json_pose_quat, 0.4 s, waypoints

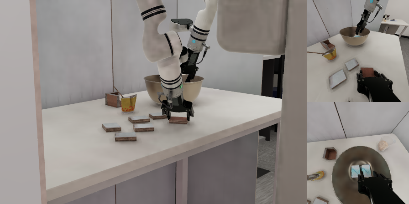R 457 -258 82, 40 -4 -91, -11 -99 0, 46. L 280 -28 24, 37 -61 -70, -86 -52 -1, 54. Camera -524 913 326, 68 -70 -21, -72 -70 0
{"right": {"position": [0.457, -0.258, 0.082], "rotation": [0.011, 0.977, -0.052, 0.208], "gripper": 0.046}, "left": {"position": [0.280, -0.028, 0.024], "rotation": [0.186, 0.802, -0.455, 0.339], "gripper": 0.054}}

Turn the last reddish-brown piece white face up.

{"right": {"rotation": [0.011, 0.977, -0.051, 0.207], "gripper": 0.045}, "left": {"position": [0.279, -0.027, 0.023], "gripper": 0.063}}
